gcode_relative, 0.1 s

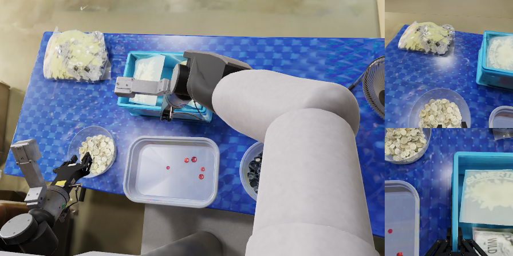R 398 74 97, 4 50 -87, 100 -10 -1, 7. L 247 275 155, 69 14 -71, 17 -98 -2, 32. Camera 150 -197 869, 24 22 -94, 6 -97 -22

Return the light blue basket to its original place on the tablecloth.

T1 G91 G1 X-3.3 Y1.4 Z-3.8 A-0.4 B-0.3 C1.0 S0.0
T2 G91 G1 X0.0 Y0.0 Z0.0 A0.0 B0.0 C0.0 S32.4
